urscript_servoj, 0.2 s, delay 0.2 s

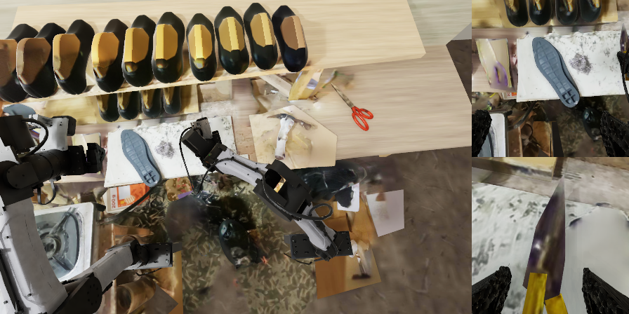R joints 50 135 96 -14 24 27, 421 80 19, 67 14 -73, 24 -97 3, 62. L joints 13 76 99 -84 6 11, 273 353 316, 49 0 -87, -1 -100 -1, 94. Camera 67 -20 878, 30 -2 -96, -6 -100 0
servoj([0.8704, 2.3483, 1.6679, -0.2447, 0.4222, 0.4680]) # right
rq_move(86) # right
servoj([0.2203, 1.3250, 1.7336, -1.4692, 0.1134, 0.1970]) # left
rq_move(0) # left

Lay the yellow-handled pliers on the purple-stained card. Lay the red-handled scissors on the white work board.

servoj([0.8506, 2.1709, 1.6127, -0.4174, 0.3900, 0.4440]) # right
rq_move(85) # right
